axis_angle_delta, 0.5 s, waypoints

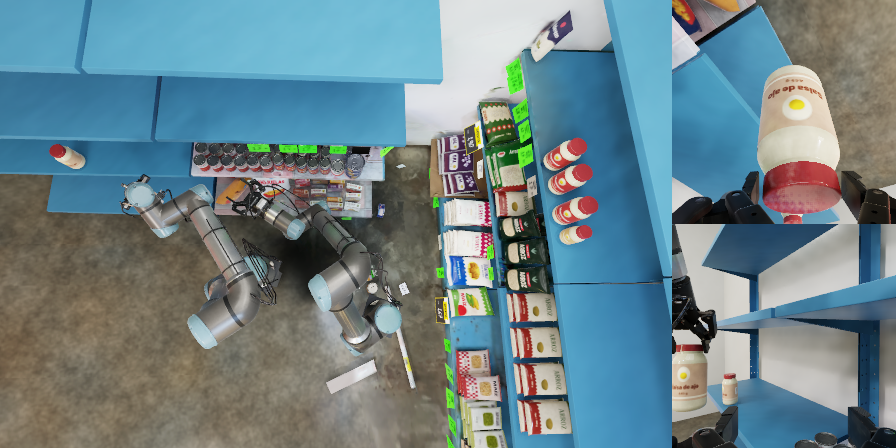R 272 462 275, 24 97 -1, 97 -24 -1, 88. L 124 801 308, 10 57 -81, -99 16 0, 69. Camera -18 -3 1656, 21 2 -98, 33 -94 5

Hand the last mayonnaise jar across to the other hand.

right position: 0.0 0.0 0.0; rotation: 0.76 -0.64 0.06 0.1; gripper: 8.7
left position: -1.7 1.2 -0.2; rotation: 0.93 -0.04 0.36 1.0; gripper: 3.0
